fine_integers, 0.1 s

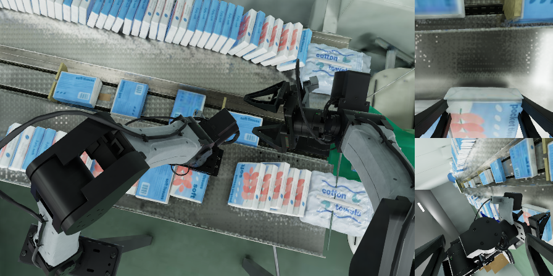R 362 -69 260, 7 92 -39, -34 -34 -88, 97. L 274 42 76, 4 1 -100, -3 -100 -1, 78. Camera 119 -24 901, 26 6 -96, 23 -97 0
36195,-6903,26038,-19359,3860,1557,9742,27441,4210,7649,-31267,403,-644,7757

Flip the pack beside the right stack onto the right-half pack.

36191,-6899,26046,-19353,3858,1561,9820,27564,4295,11131,-31749,158,-581,6668
